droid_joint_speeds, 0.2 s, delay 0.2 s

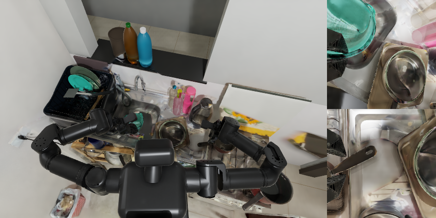R joints -29 -87 47 -127 -20 51 52, 329 -383 112, 4 12 -99, 95 -30 1, 35. L joints 93 110 89 -134 74 56 -5, 376 133 180, 25 -44 -86, -93 -37 -8, 7. Camera -113 -28 1323, 49 -2 -87, -1 -100 2

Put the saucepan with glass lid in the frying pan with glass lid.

[0.01, -0.26, 0.33, -0.01, -0.55, 0.09, -0.84, 0.62, 0.00, 0.00, 0.00, 0.00, 0.00, 0.00, 0.00, 1.00]
